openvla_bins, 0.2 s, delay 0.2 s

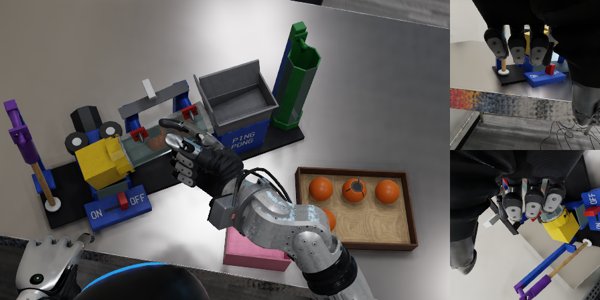R -75 -14 722, -74 -57 -36, 21 31 -93, 63, tips 3 -63 140, 3 -149 137, 15 -88 86, 26 -93 78, 38 -100 70. L -201 172 797, 32 34 89, -5 -93 37, 70, tips -4 61 132, -4 155 130, 11 95 81, 26 99 78, 41 103 69. Camera 865, 9 -46 -89

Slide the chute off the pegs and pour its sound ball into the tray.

129 136 141 123 129 127 203 128 128 128 127 126 128 128 128 128 128 128 128 128 128 128 128 129 128 128 128 128 193 128 128 128 128 128 128 128 128 128 128 128 128 128 128 128
